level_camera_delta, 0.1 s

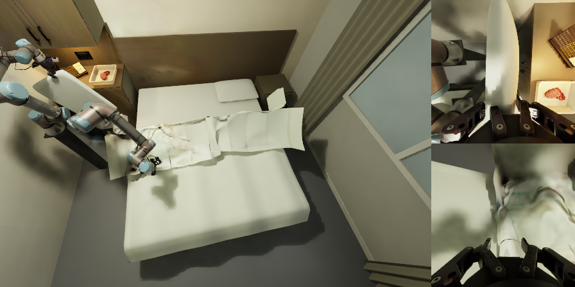R -476 1423 592, -6 91 40, -13 -40 90, 75. L -1329 1049 1276, 19 98 3, -14 0 99, 45. Camera 1695, 4 86 51, 100 -4 0

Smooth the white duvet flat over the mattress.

R502506501501500500501 L500500500500500500461
